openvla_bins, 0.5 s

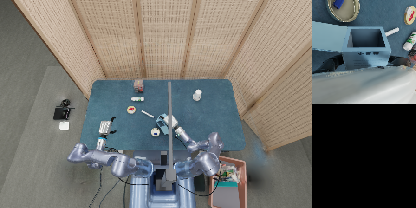R 70 136 1395, -43 8 90, -61 -76 -23, 68, tips -1 87 129, -10 143 143, -21 78 98, -34 85 78, -49 82 69. L -311 159 1285, 42 -5 91, 1 -100 -6, 90, tips -11 73 138, -1 151 141, 12 80 93, 28 85 80, 45 83 72. Camera 1411, -1 -46 -89

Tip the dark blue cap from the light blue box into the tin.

149 118 143 80 98 173 60 128 128 128 128 128 128 128 128 128 128 128 128 128 128 128 128 128 128 128 128 128 255 128 128 128 128 128 128 128 128 128 128 128 128 128 128 128
